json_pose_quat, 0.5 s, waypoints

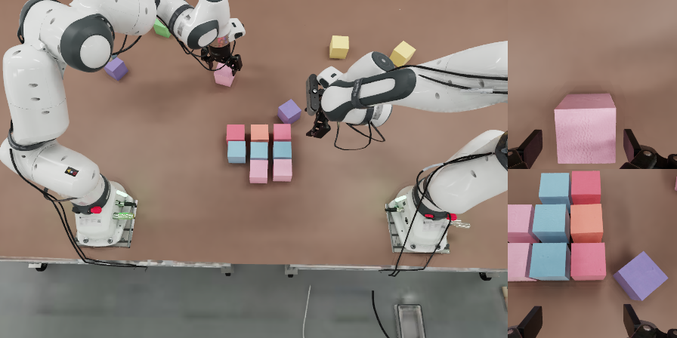R 245 -158 131, -1 40 -92, 100 1 0, 85. L 501 145 54, -2 1 -100, -31 -95 0, 86. Camera -311 4 1156, 35 1 -94, 2 -100 -1
{"right": {"position": [0.245, -0.158, 0.131], "rotation": [0.147, -0.688, -0.696, -0.144], "gripper": 0.085}, "left": {"position": [0.501, 0.145, 0.054], "rotation": [0.004, -0.988, 0.156, 0.011], "gripper": 0.086}}

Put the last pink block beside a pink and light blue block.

{"right": {"gripper": 0.086}, "left": {"position": [0.501, 0.143, 0.045], "rotation": [0.000, -0.989, 0.149, 0.002], "gripper": 0.040}}
